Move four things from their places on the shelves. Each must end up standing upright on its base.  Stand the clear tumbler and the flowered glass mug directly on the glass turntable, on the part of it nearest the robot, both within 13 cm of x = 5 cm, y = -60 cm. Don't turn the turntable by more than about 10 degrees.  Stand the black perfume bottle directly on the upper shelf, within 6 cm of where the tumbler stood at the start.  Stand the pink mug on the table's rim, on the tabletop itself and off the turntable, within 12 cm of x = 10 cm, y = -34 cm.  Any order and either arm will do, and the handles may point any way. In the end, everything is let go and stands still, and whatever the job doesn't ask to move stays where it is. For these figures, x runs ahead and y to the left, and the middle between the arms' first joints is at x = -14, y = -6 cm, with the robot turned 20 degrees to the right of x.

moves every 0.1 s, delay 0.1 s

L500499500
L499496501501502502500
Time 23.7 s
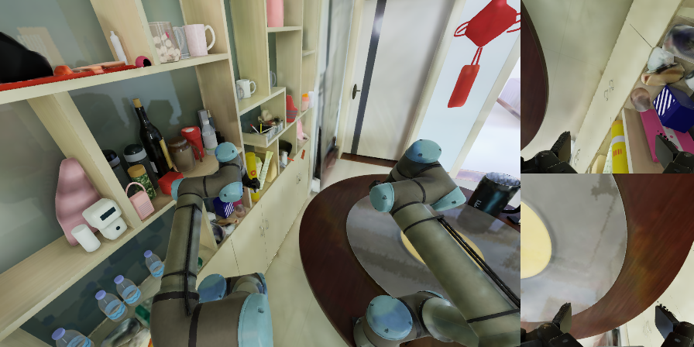C533 R615650414507589544402499518088 L469650439508589545401501517088

L498491502501505504500
L497485503502508507500
L497480504503510509500
L497475505504511511500
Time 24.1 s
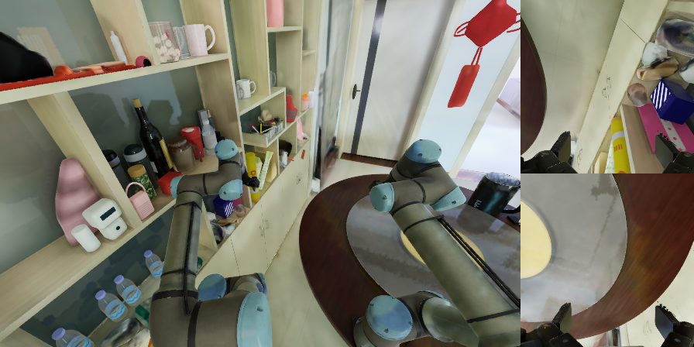C533 R615650414507589544402499518088 L468645440506588547403493524088

L496470506504513513500
L495465507505515515500
L495462507505518517500
L495458507505519519500
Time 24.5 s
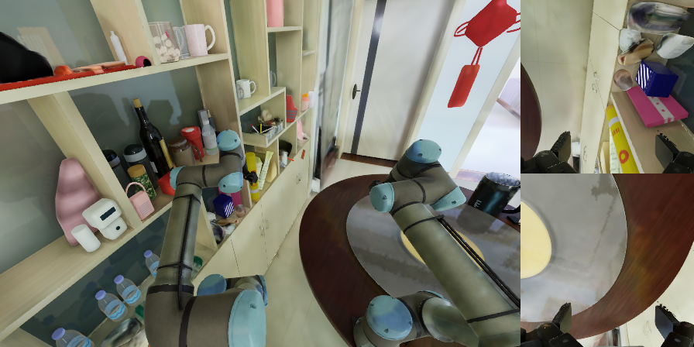C533 R615650414507589544402499518088 L467635442500586551410477538088

L495454507505520521500
L495451507505520523500
L495448507505521524500
L496444506504521525500
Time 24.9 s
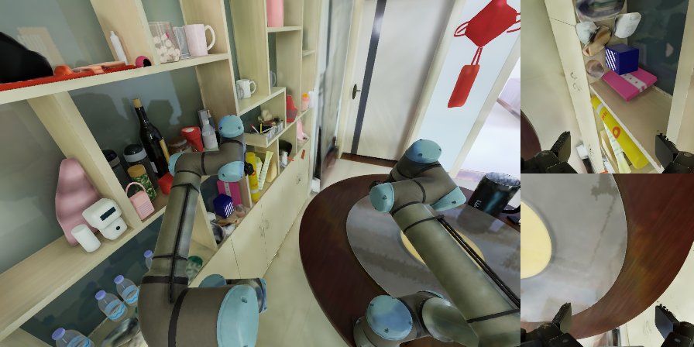C533 R615650414507589544402499518088 L465616445490580559435450557088

L496442504504521526500
L497440503504521527500
L496439502504521528500
L496436501503521529500
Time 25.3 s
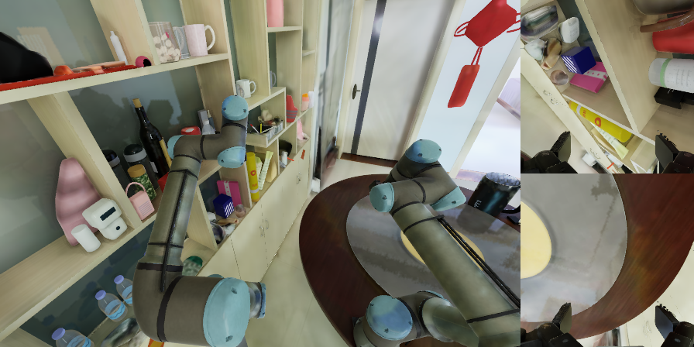C533 R615650414507589544402499518088 L463594446481572567473430566088

L496436499503520529500
L497435497502519529500
L497436495502517530500
L497436493502516530500
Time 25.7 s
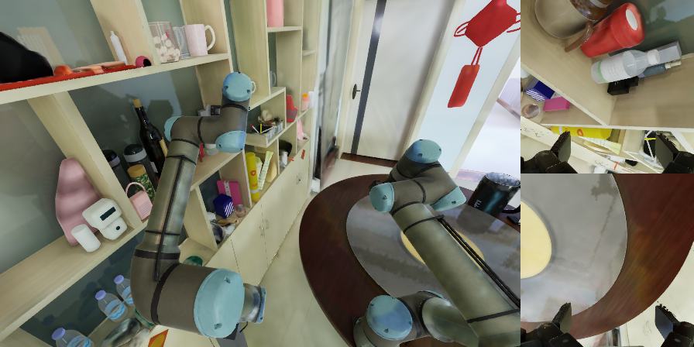C533 R615650414507589544402499518088 L462574445475562574511425566088

L496438491502515530500
L496439490501514529500
L496441488500512529500
L495444487500511528500
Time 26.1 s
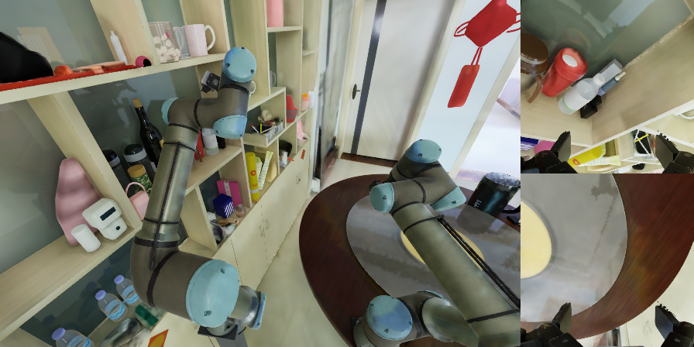C533 R615650414507589544402499518088 L460548442468548582553438557088

L494447485499510527500
L494449485499509526500
L494452484499507525500
L494456483499506524500
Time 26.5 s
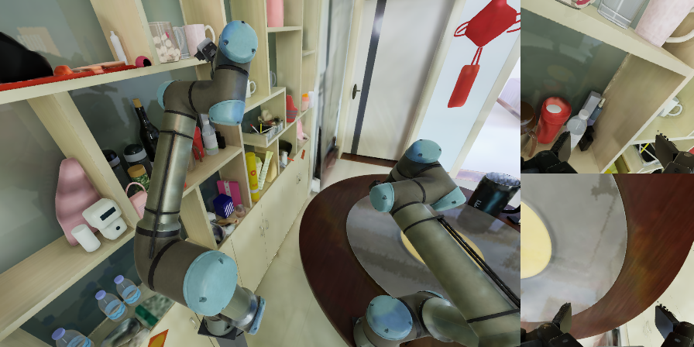C533 R615650414507589544402499518088 L458529436463536586577460550088

L493460483499505522500
L493463483498504521500
L493467485498503519500
L493471485498502517500
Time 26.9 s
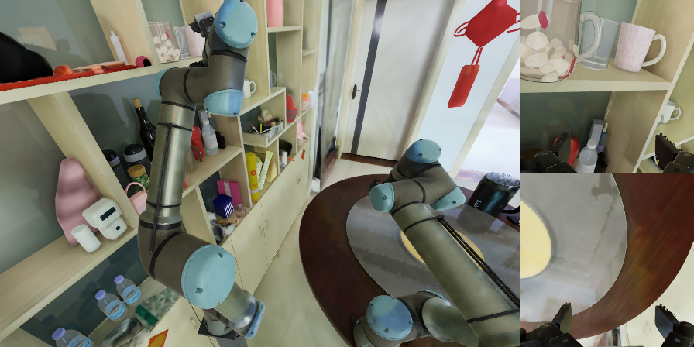C533 R615650414507589544402499518088 L455515430459527587587483546088

L493475487498502515500
L494479488498502513500
L495482490499501511500
L496486491499501508500
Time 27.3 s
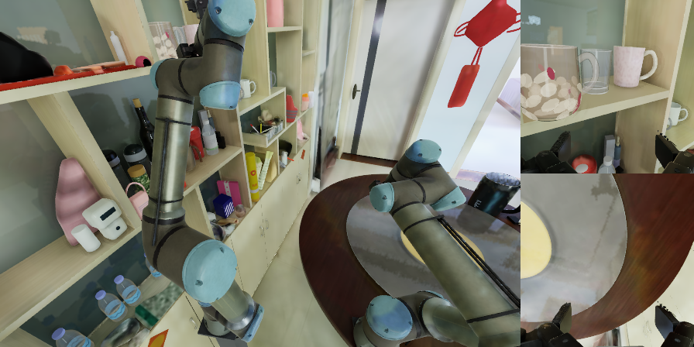C533 R615650414507589544402499518088 L453507425457522588590499544088

L497490494499500506500
L498494496499500503500
L500498499
hold
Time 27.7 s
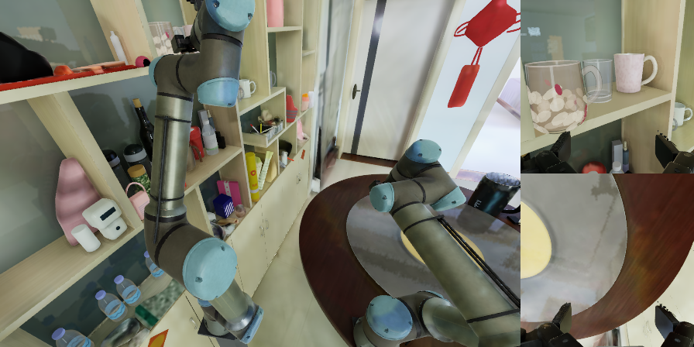C533 R615650414507589544402499518088 L452505423456520588590504544088

hold
hold
hold
L498497505503498502460
L495494510505496503460
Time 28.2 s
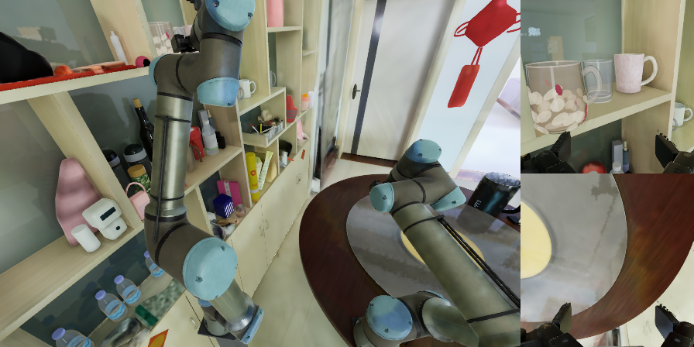C533 R615650414507589544402499518088 L452504424456519588590504544087

L493492513507494504460
L493493508505495502460
L495494510505495503467
L495493511505495503476
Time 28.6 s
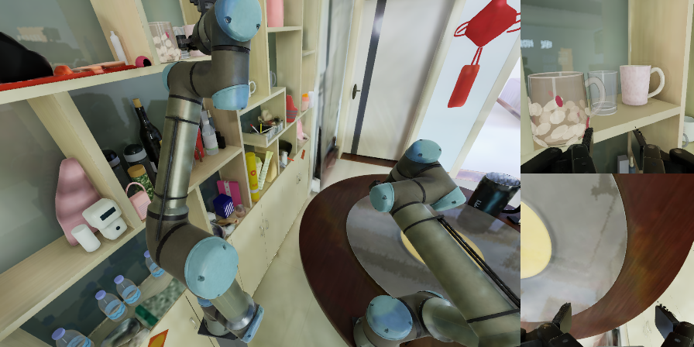C533 R615650414507589544402499518088 L450502427450512586587503550036

L494492512506495504492
L495494510505495503500
L496495509504496502500
L496495508504496502500
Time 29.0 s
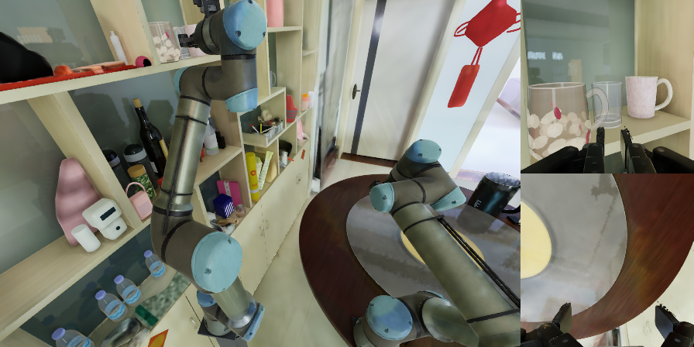C533 R615650414507589544402499518088 L448499431444503583583503556019

L496495508504496502500
L496496507504496502500
L497497507503497502500
L497497506503497502500
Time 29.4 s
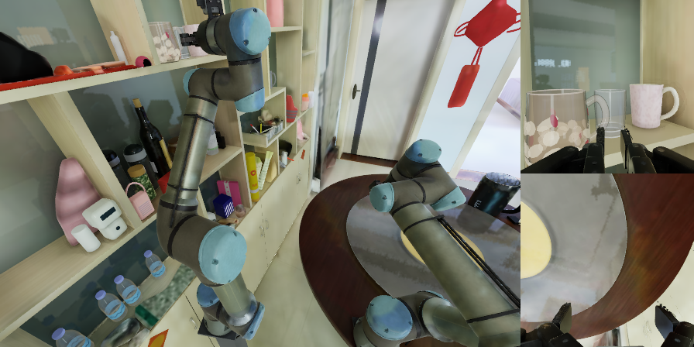C533 R615650414507589544402499518088 L447498434441498580580502559019

L498497505502498502500
L498498505502498501500
L498497503
L498497504502498501500
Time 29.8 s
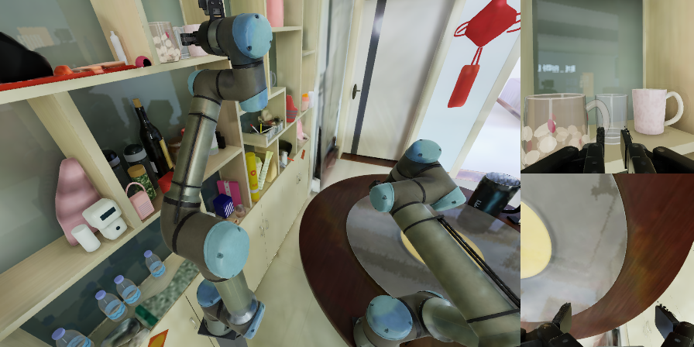C533 R615650414507589544402499518088 L446497435439495579579501562019

L498497503
L498498503502498501500
L498498502
L499498503502499501500
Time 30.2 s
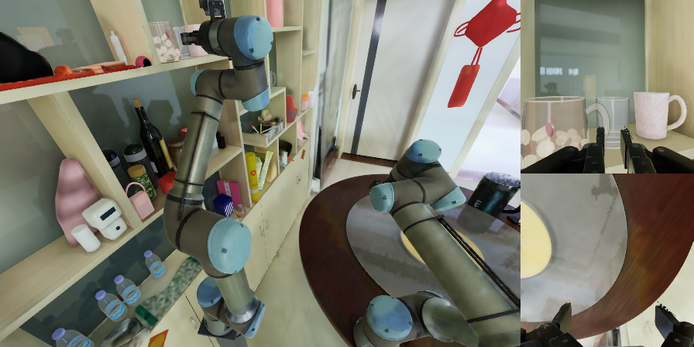C533 R615650414507589544402499518088 L446496437437493577577501563019

L498498502
L499498503501499501500
L499499503501499501500
L499498502
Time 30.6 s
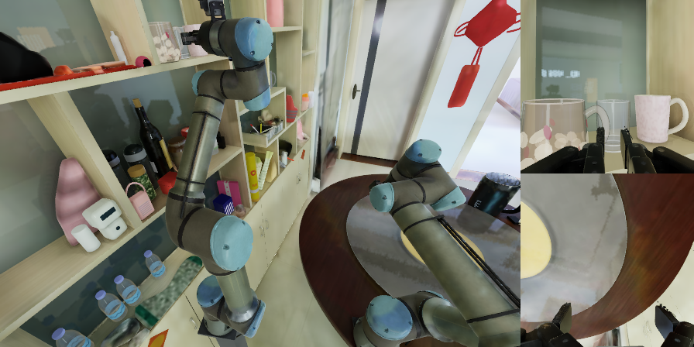C533 R615650414507589544402499518088 L445495438436491577577501564019

L499499502501498501500
L499499503
L499499502501498501500
L498498501
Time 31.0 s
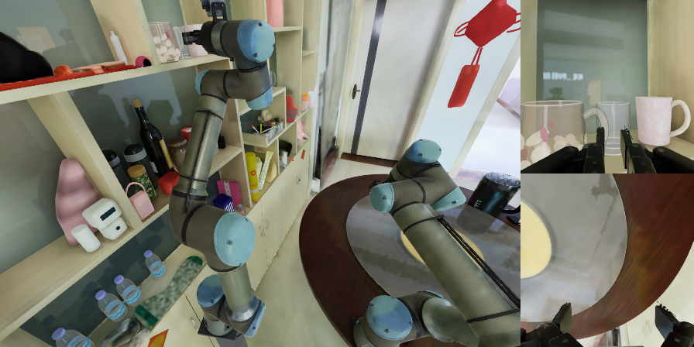C533 R615650414507589544402499518088 L445495438435490575575501566019

L499498502502499501500
L499498502
hold
hold
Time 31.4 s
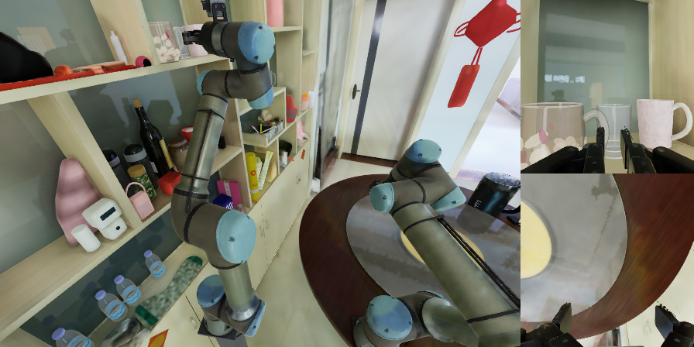C533 R615650414507589544402499518088 L445494439434488574575500566019

hold
hold
L495500504500498500500
L490500507500496500500
L486500509500494500500
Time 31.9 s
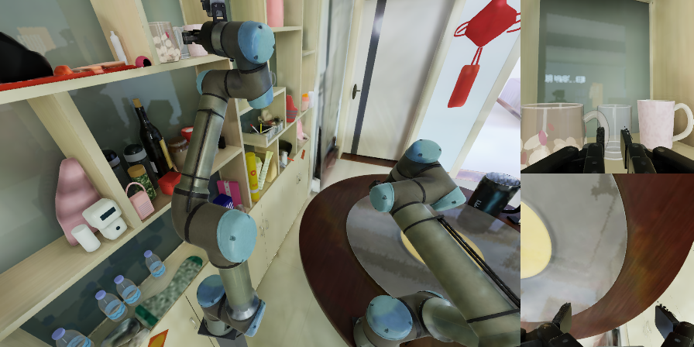C533 R615650414507589544402499518088 L444494440433488573574500567019

L491500506500496500500
L491500506500497500500
L491500507500497500500
L488500509500496500500
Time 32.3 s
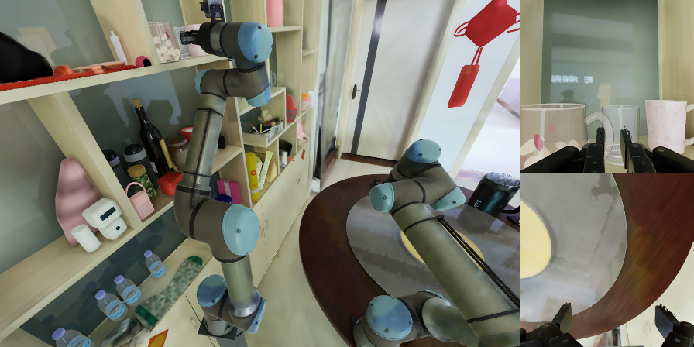C533 R615650414507589544402499518088 L440494442430488570570500571019

L491500507500496500500
L492500505500497500500
L493500505500497500500
L492500505500497500500
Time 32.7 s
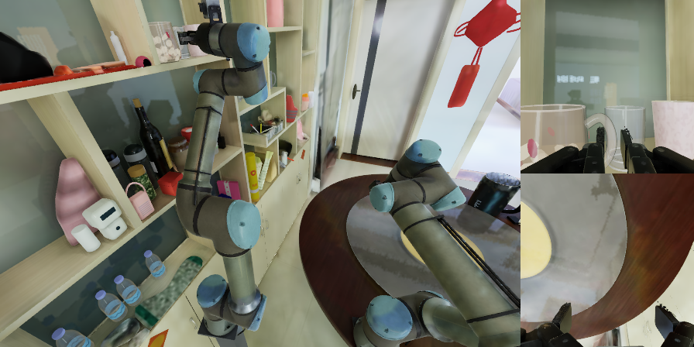C533 R615650414507589544402499518088 L437494445427488567567500574019

L493500506500497500500
L493500505
L494500504500498500500
L497500502500499500481
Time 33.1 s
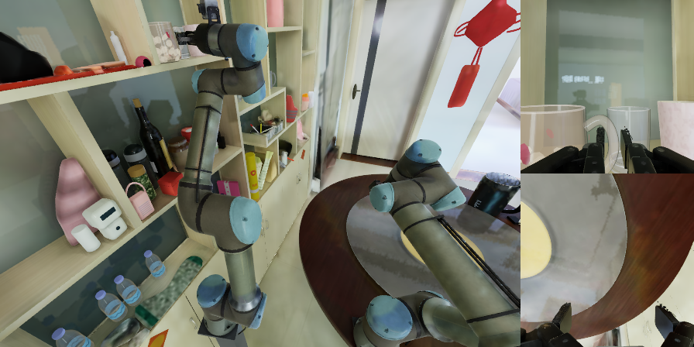C533 R615650414507589544402499518088 L434494447424488564565500576019

L499500500500499500481
L500500500500500500483
L500500499501500500488
L504496500502501501488
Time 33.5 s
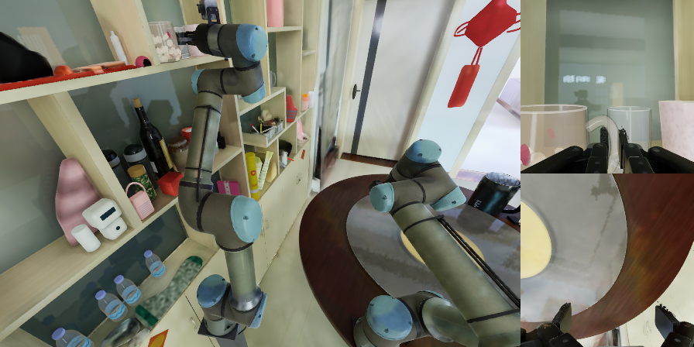C533 R615650414507589544402499518088 L434494448424488564564501577012

L507491500503502502488
L510488502503503503490
L510488503503504504490
L507493502502503503490
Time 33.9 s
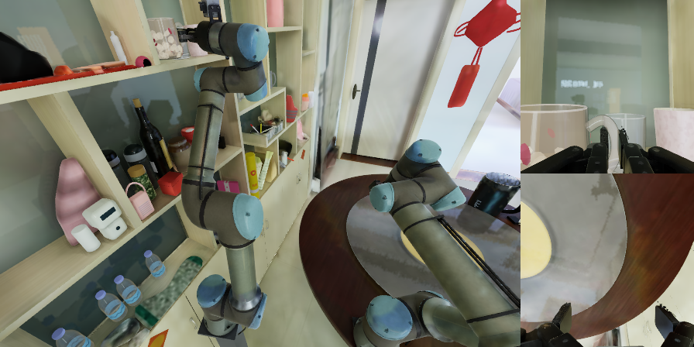C533 R615650414507589544402499518088 L436491448426483566567500575012

L503497500
hold
hold
L499499498
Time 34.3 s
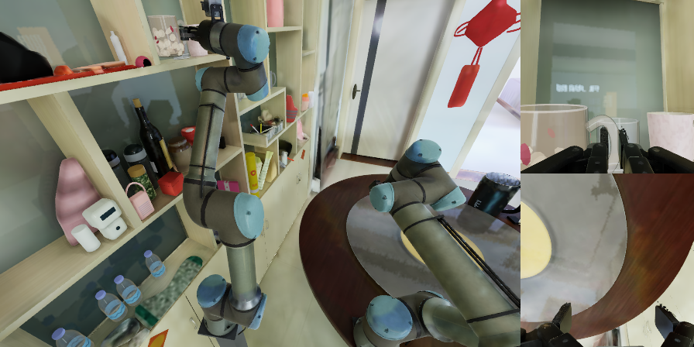C533 R615650414507589544402499518088 L437490449428482567568500574012

L499499498
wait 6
L507498501499503501490
L525495502495513504490
L549496503491526508490
L569505498488536510490
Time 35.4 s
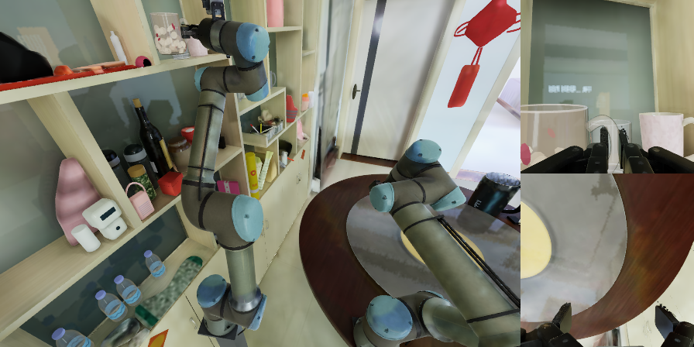C533 R615650414507589544402499518088 L445489449439482577577507563012

L577518491486538509490
L571527484486534506490
L549524485490524504490
L523514492496511501490
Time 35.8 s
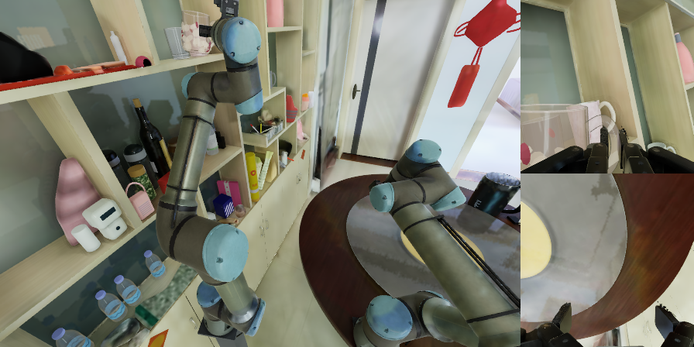C533 R615650414507589544402499518088 L470496444478493597595522523012

L506504498499503500490
hold
hold
hold
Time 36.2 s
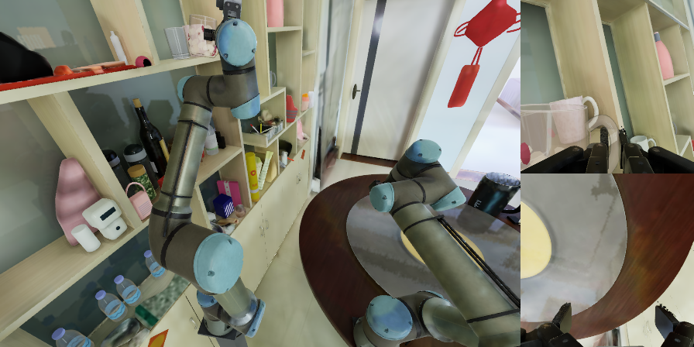C533 R615650414507589544402499518088 L471497443481493598595522520012

hold
L502502503500501501490
L508506507499503502490
L516512512498506504490
L523517516496509505490
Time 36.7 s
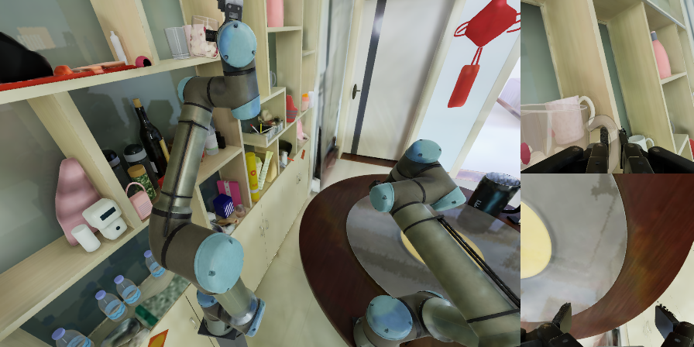C533 R615650414507589544402499518088 L474499446484494599596524517012

L530524520495512506490
L536531523494515507490
L542539523494518508490
L545544522493520508490
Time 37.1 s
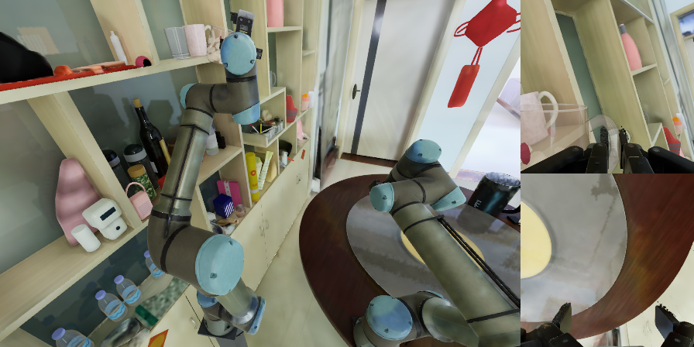C533 R615650414507589544402499518088 L485508453499499600595532501012

L547549519492522507490
L547553515492523507490
L546557510492524506490
L544557505492524505490
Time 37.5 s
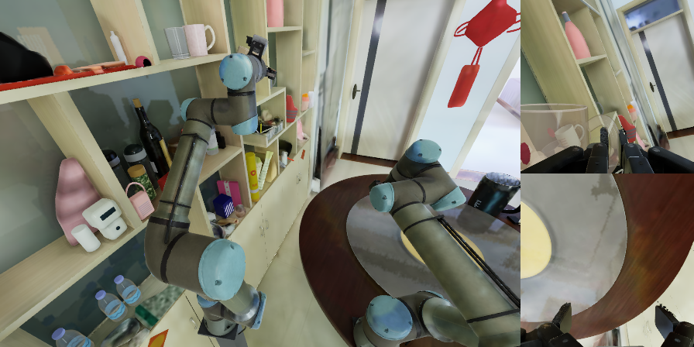C533 R615650414507589544402499518088 L504529460530512595586539468012

L541556499492524503490
L538555494493523502490
L535552489494522500490
L530547486494521499490
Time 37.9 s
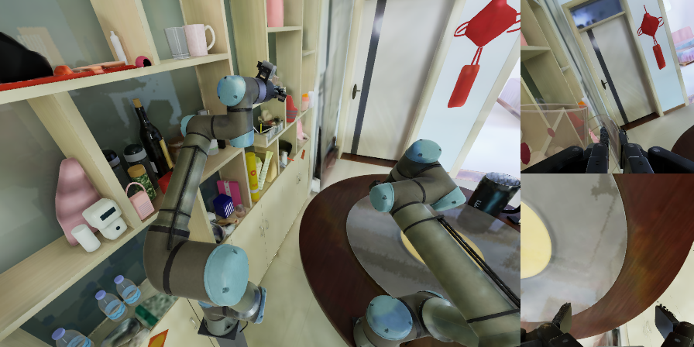C533 R615650414507589544402499518088 L518550459556522580571537441012

L526541483495520498490
L521535482495518498490
L517529483496515497490
L512522485497512498490
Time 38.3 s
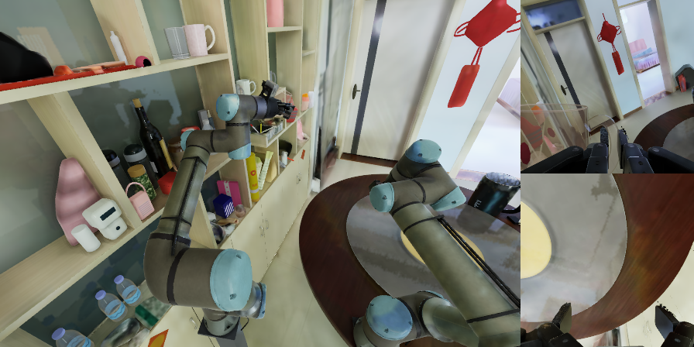C533 R615650414507589544402499518088 L526562453572524565558532425012

L508516488498509498490
L505509492500505499490
L502504496
L501501498
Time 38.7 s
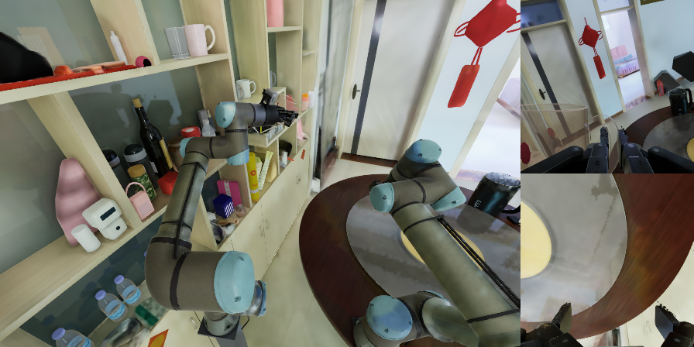C533 R615650414507589544402499518088 L529567450578524557551529419012

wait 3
L504504501499502500490
L516518507498507502490
L534538514496515503490
L553562519495522505490
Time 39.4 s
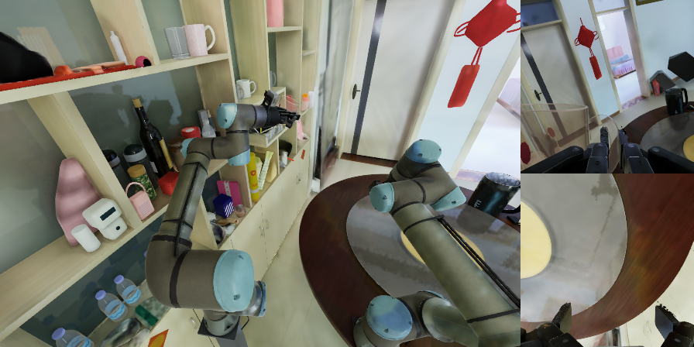C533 R615650414507589544402499518088 L534573451582527551544528415012

L570581516493528505490
L584599508493533504490
L594613495492538502490
L600625478491540499490
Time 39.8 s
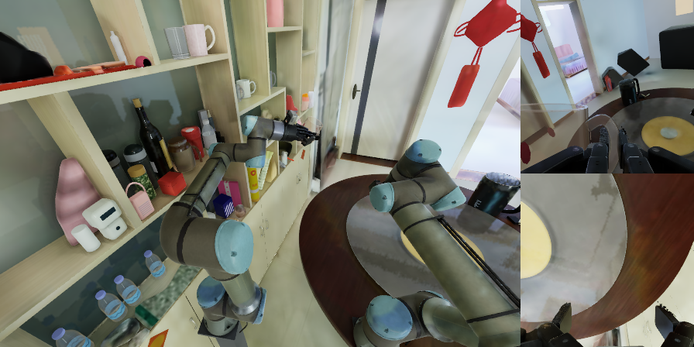C533 R615650414507589544402499518088 L558601455592533519512523403012

L565582480494526499490
L565587467493525497490
L569599452492528494490
L561589455492525494490
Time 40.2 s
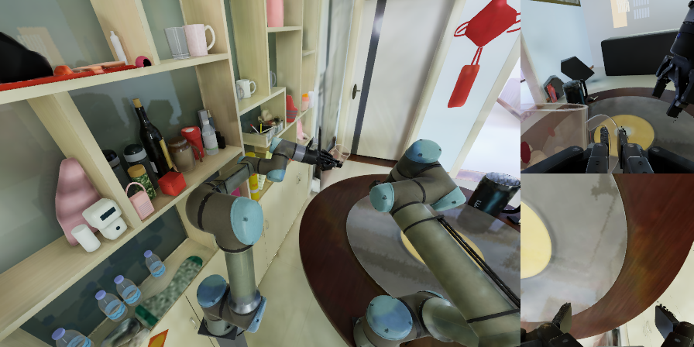C533 R615650414507589544402499518088 L585635445593531481475514404012

L553587447491523493490
L551595434489523491490
L546586440491520493490
L535579438491516492490
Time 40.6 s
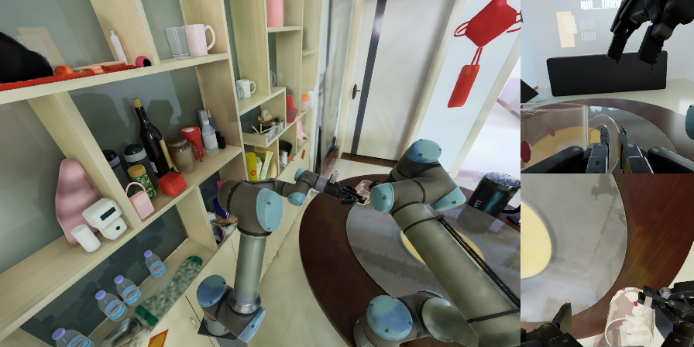C533 R615650414507589544402499518088 L608675419582516445444506417012

L531583430490515492490
L527574437490513493490
L518564442491510494490
L512562442491508494490
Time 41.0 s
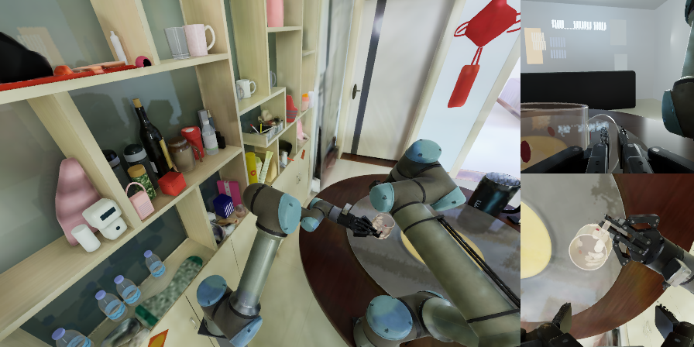C533 R615650414507589544402499518088 L616697401575505434434503425012

L513578426489510493490
L506557445492506495490
L503536466495503497490
L501516486
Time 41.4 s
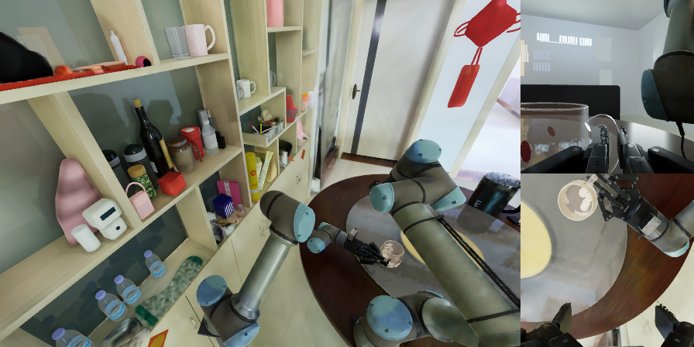C533 R615650414507589544402499518088 L619720378568492427427500432012

L500505496
hold
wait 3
L500506500
L500512500
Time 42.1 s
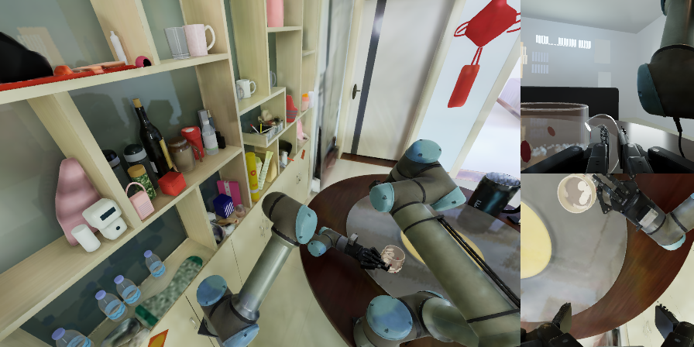C533 R615650414507589544402499518088 L619721377567491427426500432012

L500514500
L501509501
L501505501
L500503501500500500514
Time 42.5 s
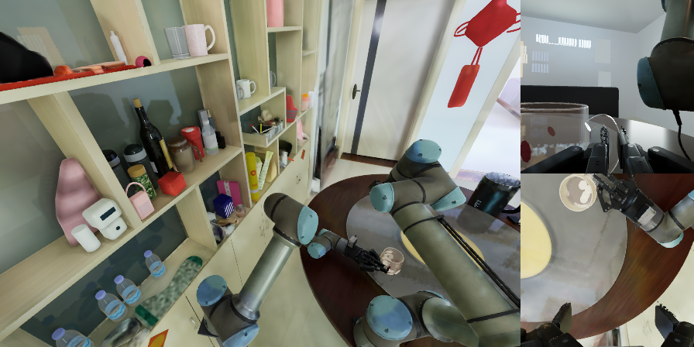C533 R615650414507589544402499518088 L619725377568491427426500432012

L500502500500500500507
L500503500500500500507
L500506500
L496505505
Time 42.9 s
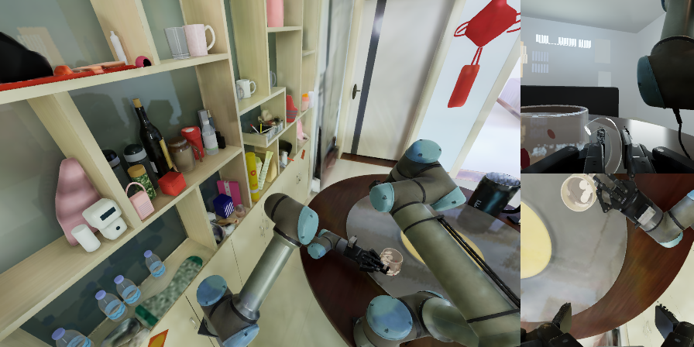C533 R615650414507589544402499518088 L619726377568491427426500432019

L492502509500499500500
L493501509
L492502509500498500500
L492500510
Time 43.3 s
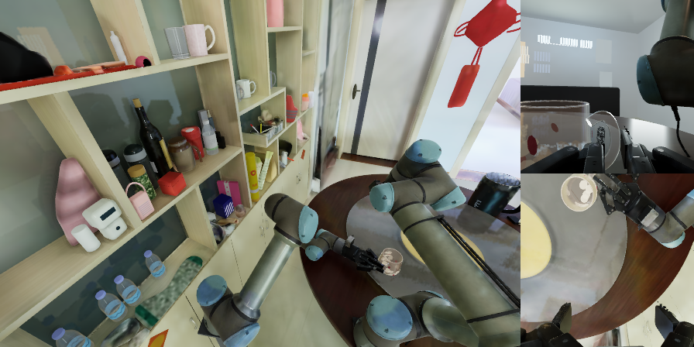C533 R615650414507589544402499518088 L617727379568490428427500431019

L492501509
L494497507500499501500
L494492507500498501500
L493487509
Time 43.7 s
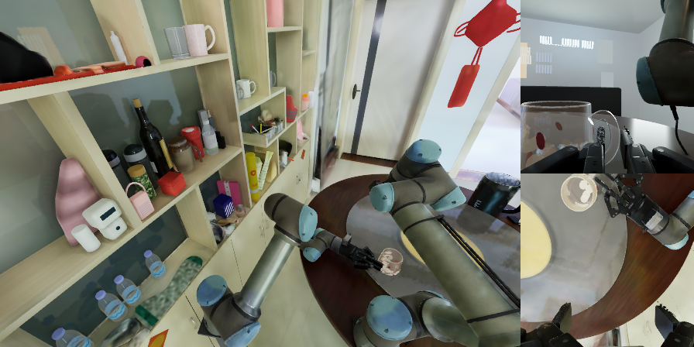C533 R615650414507589544402499518088 L614726382570491429428499430019

L493486508
L493487508500499500500
L493489508500498500500
L493488509
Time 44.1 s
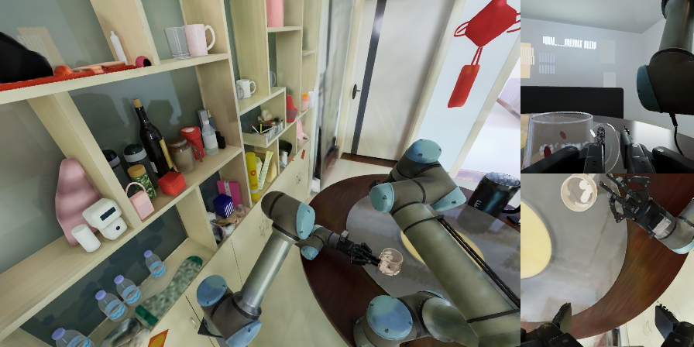C533 R615650414507589544402499518088 L612722385571491430430499429019

L493485509
L493486509500498500540
L493489508500498500540
L493488508500498500540
